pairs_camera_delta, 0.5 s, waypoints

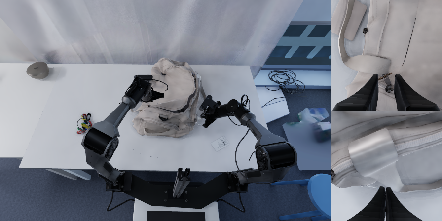R 198 28 937, -44 19 88, 54 -73 43, 0. L -89 -60 906, 2 15 99, 100 0 -2, 17. Camera 945, -1 -51 -86

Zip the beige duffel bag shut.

R: position x=-12 y=+10 z=+9 rotation rx=-1.3 ry=-0.1 rz=-0.2 | L: position x=+2 y=+8 z=+14 rotation rx=-1.3 ry=-0.7 rz=+0.8 grip=+1
